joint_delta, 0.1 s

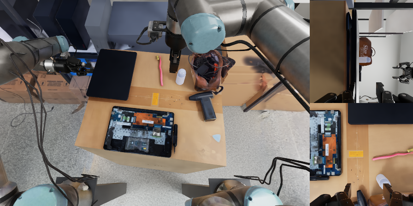R joints 101 -87 100 -103 -90 108, 465 -74 247, 0 0 -100, 99 -11 0, 60. L joints 104 -30 70 -40 -160 -90, 588 325 38, -11 -99 1, 0 1 100, 41. Camera 73 -8 769, 41 0 -91, 1 -100 0

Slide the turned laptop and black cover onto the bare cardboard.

R474462509531499474499 L494494509496496499500
